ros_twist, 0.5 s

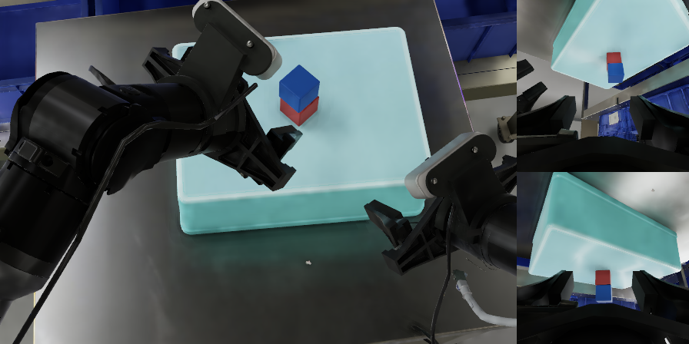R 265 -149 175, 61 34 -71, -49 87 -1, 64. L 333 -8 262, 40 -52 -75, 81 59 2, 64. Camera 66 29 763, 38 -5 -92, -14 -99 0

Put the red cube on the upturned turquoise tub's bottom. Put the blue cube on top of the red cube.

right_twist: {linear: {x: 0.000, y: 0.000, z: 0.000}, angular: {x: 0.00, y: 0.00, z: 0.00}}
right_gripper: {position: 0.065}
left_twist: {linear: {x: -0.009, y: 0.006, z: 0.006}, angular: {x: 0.00, y: 0.00, z: 0.00}}
left_gripper: {position: 0.065}
